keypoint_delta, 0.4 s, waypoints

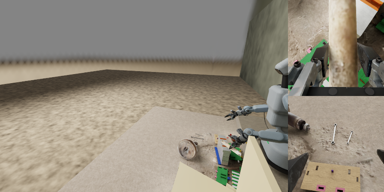R 1144 876 1863, -80 56 19, 23 0 97, 101. L 913 944 1300, -14 87 47, 96 0 29, 40. Camera 1219, 0 28 96, 100 0 0

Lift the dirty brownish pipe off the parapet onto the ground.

L493515446437500482516499498
